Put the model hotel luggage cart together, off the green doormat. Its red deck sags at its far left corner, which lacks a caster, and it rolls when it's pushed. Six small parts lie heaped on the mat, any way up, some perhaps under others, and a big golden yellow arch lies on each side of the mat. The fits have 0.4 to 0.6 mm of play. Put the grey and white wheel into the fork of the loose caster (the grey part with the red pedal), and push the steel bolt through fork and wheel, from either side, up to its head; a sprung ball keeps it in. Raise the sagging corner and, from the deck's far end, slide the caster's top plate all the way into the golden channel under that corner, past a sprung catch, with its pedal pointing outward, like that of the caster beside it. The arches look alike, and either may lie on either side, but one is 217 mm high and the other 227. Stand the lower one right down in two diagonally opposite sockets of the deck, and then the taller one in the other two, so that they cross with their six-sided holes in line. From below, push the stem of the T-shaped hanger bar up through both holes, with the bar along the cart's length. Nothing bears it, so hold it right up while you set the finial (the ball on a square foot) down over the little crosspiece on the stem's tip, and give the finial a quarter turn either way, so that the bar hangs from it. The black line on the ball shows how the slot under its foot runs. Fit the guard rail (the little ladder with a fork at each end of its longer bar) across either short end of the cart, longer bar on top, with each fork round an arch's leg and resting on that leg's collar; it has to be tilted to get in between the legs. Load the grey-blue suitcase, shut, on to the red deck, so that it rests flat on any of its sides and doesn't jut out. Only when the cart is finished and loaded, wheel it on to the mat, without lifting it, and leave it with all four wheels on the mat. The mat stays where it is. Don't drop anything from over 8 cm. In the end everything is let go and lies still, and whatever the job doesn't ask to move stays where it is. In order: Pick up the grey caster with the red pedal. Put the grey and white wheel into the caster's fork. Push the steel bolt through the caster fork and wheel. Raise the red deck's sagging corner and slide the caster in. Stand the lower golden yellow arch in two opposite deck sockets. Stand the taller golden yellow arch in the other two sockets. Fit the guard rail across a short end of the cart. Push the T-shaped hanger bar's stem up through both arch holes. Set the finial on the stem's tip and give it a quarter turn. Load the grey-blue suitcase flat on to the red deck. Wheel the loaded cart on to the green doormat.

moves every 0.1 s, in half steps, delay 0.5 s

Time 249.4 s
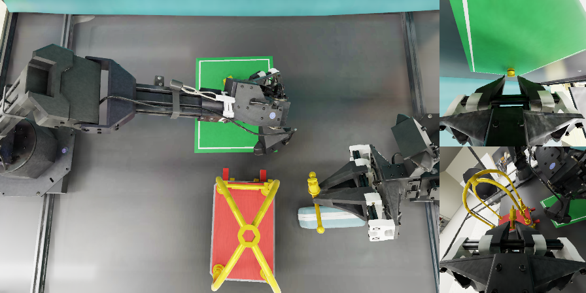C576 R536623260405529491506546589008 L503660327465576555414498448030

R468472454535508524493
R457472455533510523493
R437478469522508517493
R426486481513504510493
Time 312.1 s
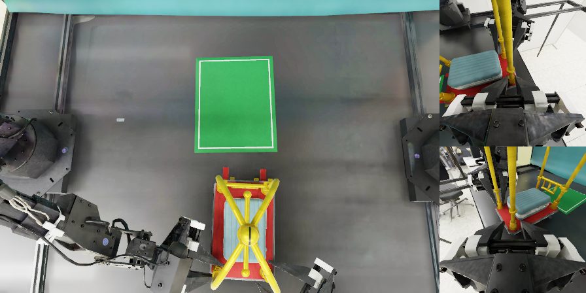C576 R517648226420535549553500585038 L497650226583550474471499404015

R500500500500500500486
hold
hold
hold
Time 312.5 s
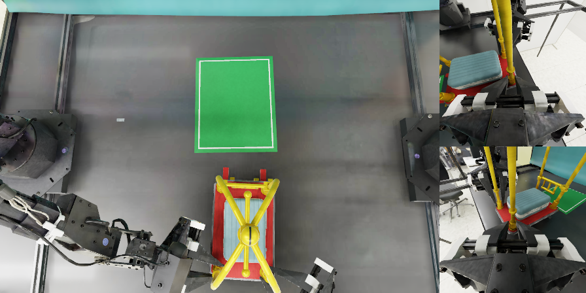C576 R517648226420535550553500585015 L497650226583550474471499404015

hold
R502500508 L502500508
R504502518 L505500516
R506500533500496500490 L507500529500498500490
R509500549 L509500542500494500490
R510500563499496497490 L510500556500492500490
R511500570499496497490 L510502563500492500490
R510500572501496498490 L509502565500492500490
R510500568 L508500562500494500490
R507500557501498498490 L507502552
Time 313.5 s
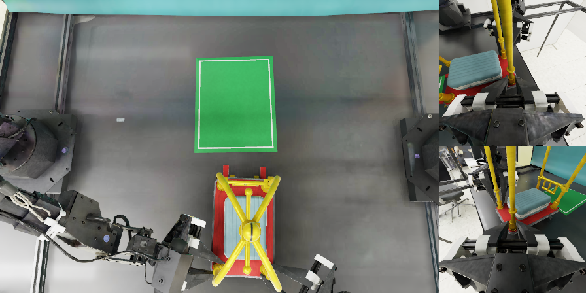C576 R517649228419534548551500586015 L498650228583550474471499404015

R505500551 L506502547500494500490
R504502546501498498490 L505502540502494501490
R506500542 L503502539504494500490
R505502544504500498490 L503502539
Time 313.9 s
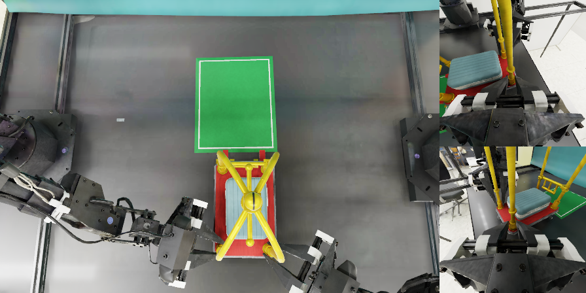C576 R519649238418535545548500588015 L499650237584550477474499403015

R504502541505500498490 L504502537
R505500544 L504502541
R506502547503498499490 L503504543502496501490
R504502558 L503504552
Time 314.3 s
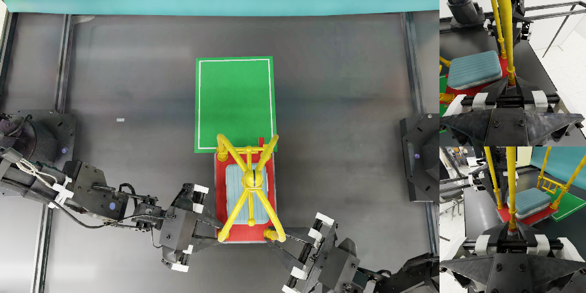C576 R519649245417535543546500589015 L500650244584550479476499403015

R503502564 L503502559502494501490
R504502574501500498490 L503502568500494500490
R504502578 L501504574500492500490
R504502583 L500504576500494500490
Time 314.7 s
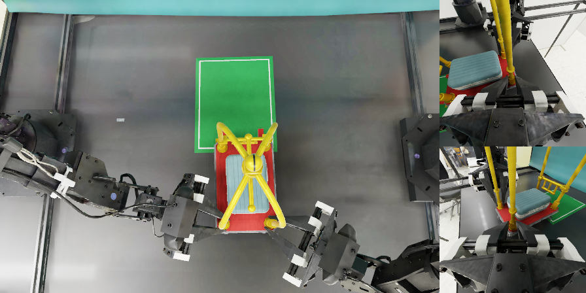C576 R520648250416534543545499589015 L500650248584550480476501403015

R500502581 L499504575
R500504581501500498490 L500504578
R500502581 L499504575
R500502573 L499504571
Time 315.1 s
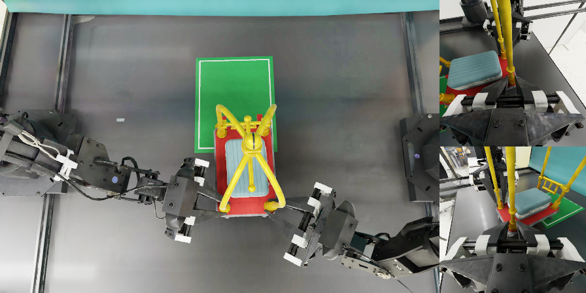C576 R520648260415534541543499590015 L500650258585550482478501402015

R500502569 L497504565499496502490
R500504557 L499504555
R499502550 L498504547
R500504541 L498504540
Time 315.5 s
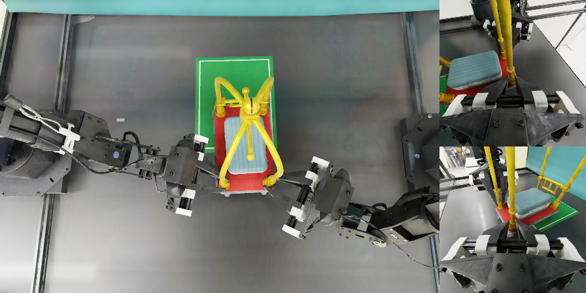C576 R519648273415534541543499590015 L500650271585550482479501402015

R499502538 L498504536
R500502537 L499502534
R501500535497500498490 L499500534497498501490
R501500535 L500500532
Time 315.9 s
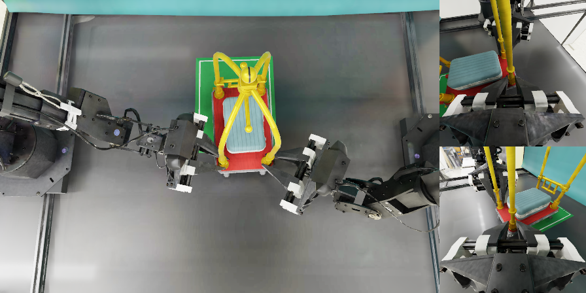C576 R519648282415534541543499590015 L499650280585550483480501402015

R502498533 L500500532496500500490
R503500536 L501502535
R502502538500504500490 L502502538
R505504532 L502504529
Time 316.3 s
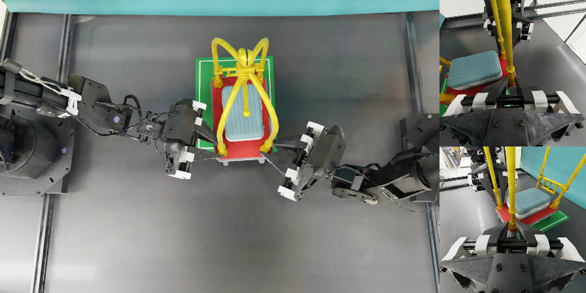C576 R518648288416534541543499590015 L498650286585550483480501402015

R504504530 L503504527
R503506527 L504506525
R504506525 L503506523
R505506524 L503508523
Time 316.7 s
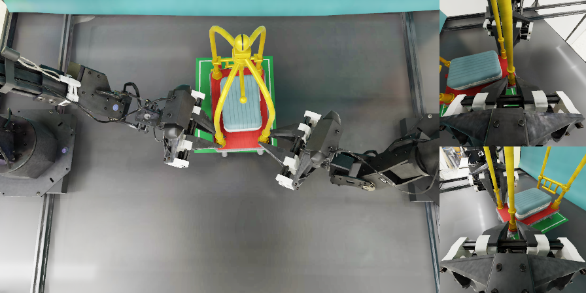C576 R517648293415535540543500590015 L497649291585549482479500402015

R506506517 L505508516
R506506517 L505508516499500502490
R505508519 L505508516
R505508516 L504508514
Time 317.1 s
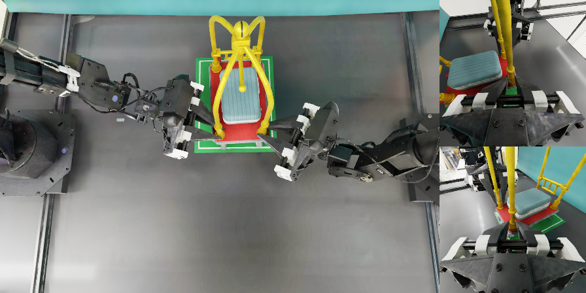C576 R517648297415534541544500590015 L497649295585549482479500402015

R506506510 L504508509
R506508506 L506508506
R507508504 L505508503
R505508503 L505508503
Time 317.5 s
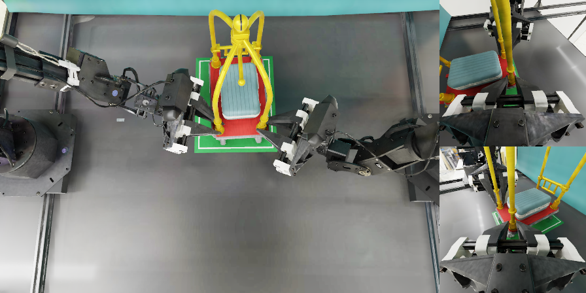C576 R516648300415534541544500590015 L497649298585549482479500402015

R505508503 L505508503
R505506503 L505508503
R506506501 L505508503
R506506501 L505508503
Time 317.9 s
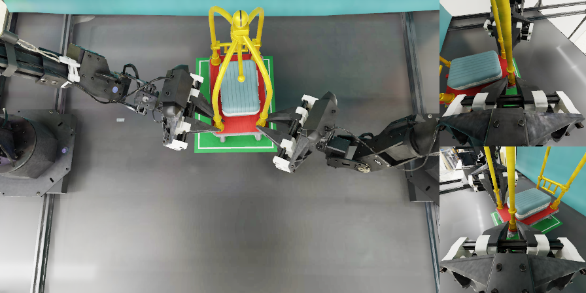C576 R516648301416534541544500590015 L497649299585549482479500402015

R504504500 L504508500
R504506500 L504506500
R504506500 L504506500
R504506500 L504508500
R504506500 L504506500
R503504499 L503508499
R503504499 L503508499
R503506499 L503508499
R503506499 L501506498
R503504499 L501506498
R503504499 L501506498
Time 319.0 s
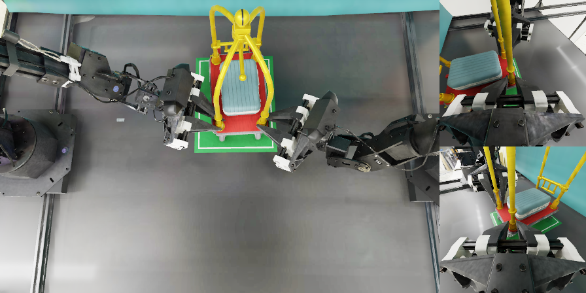C576 R517648301416534542545500590015 L497649299585549482479500402015

R503506499499502497524 L501506498499500502524
R501504498499502497524 L501506498499500502524
R501502498499500497519 L501506498499500502519
R498496496
R497492498
R497492498
R497494498
R497494498
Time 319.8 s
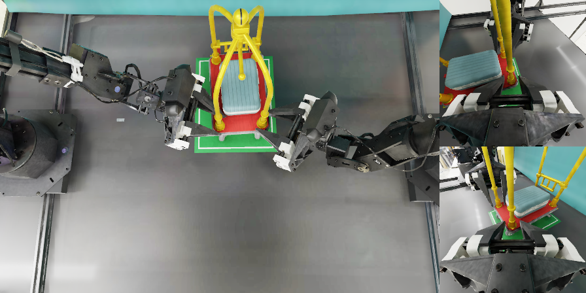C576 R517649302417536543546500589036 L497650299585550482479499402036

R497494498
R497494501
R498494499
hold
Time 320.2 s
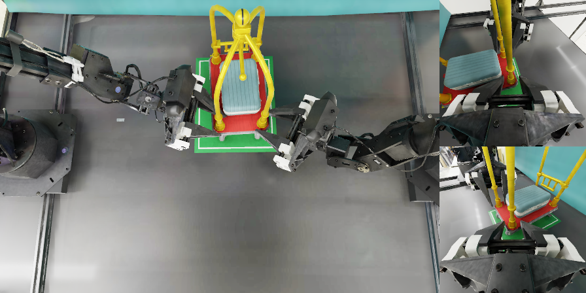C576 R517649302417536543545499589037 L497650299585550482479499402037

hold
hold
R523490488 L474484506
R546480476 L450468511
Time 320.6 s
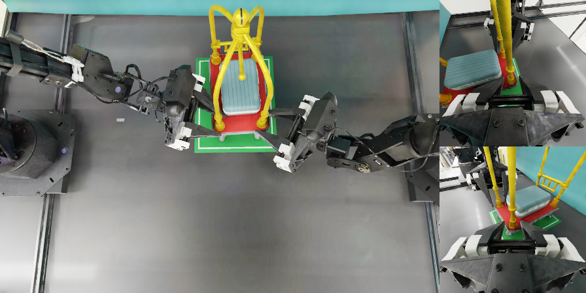C576 R517649301417536542545500589037 L497650299585550482479499402037

R558458471 L438442516
R559442474 L441426519498498499500
R549424482 L451410514
R543414485 L457402510504500500500
R527446492 L469438506506500501500
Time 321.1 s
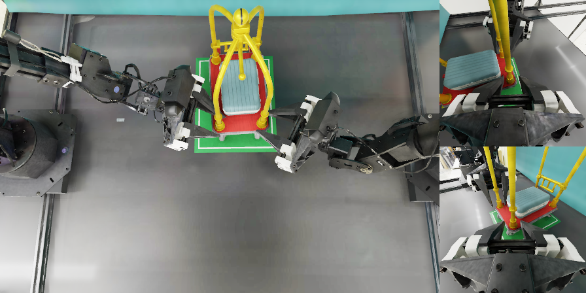C576 R519647300417535542545500589037 L496649299584550481478499402037

R515486497 L484474507506500501500
R509510500 L495496509
R504512500 L497500510
R503512502 L500498509
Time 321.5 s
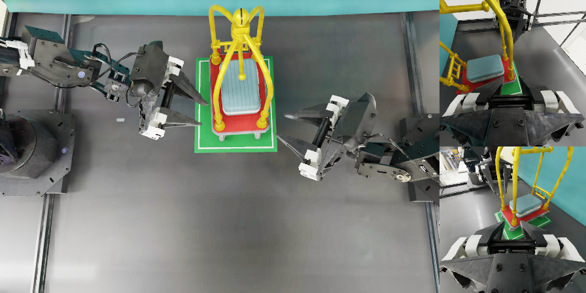C576 R528631295416534543545499589037 L487632301585549480479496402037

R504512500 L500498509
R503512499 L501498507
R502510501 L502498505
R502506501
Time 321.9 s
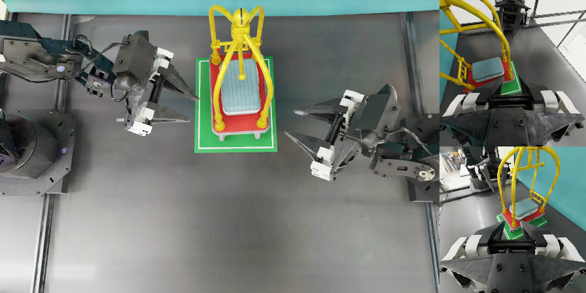C576 R529628295416534543546501589037 L485629300584550480478498403037

hold
hold
hold
hold
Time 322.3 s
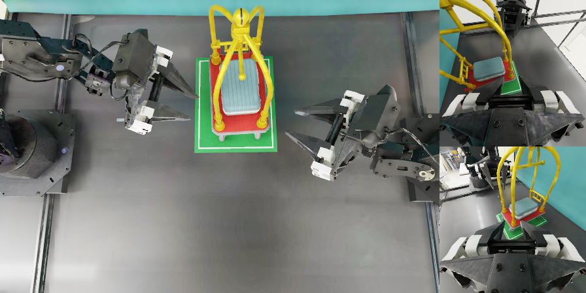C576 R529629295417535543546500589037 L485629301585550481479498402037

hold
hold
hold
hold
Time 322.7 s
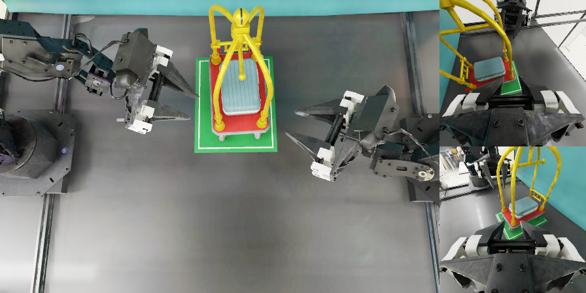C576 R530629295417535543545500589037 L485629302585550481479499402037

hold
hold
hold
hold
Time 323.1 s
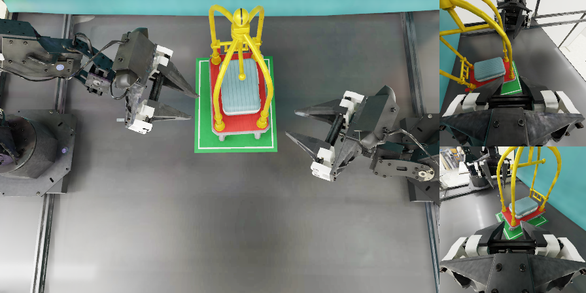C576 R530629295417535542545500589037 L485629302585550481479499402037

hold
hold
hold
hold
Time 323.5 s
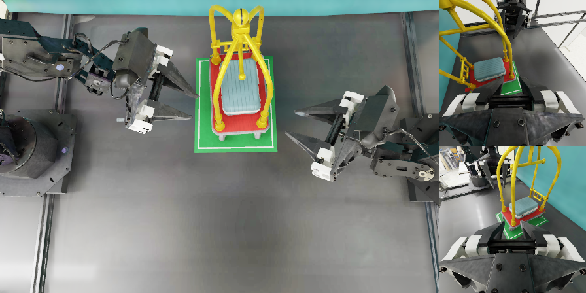C576 R530629295417535542545500589037 L485629302585550481479498402037

done
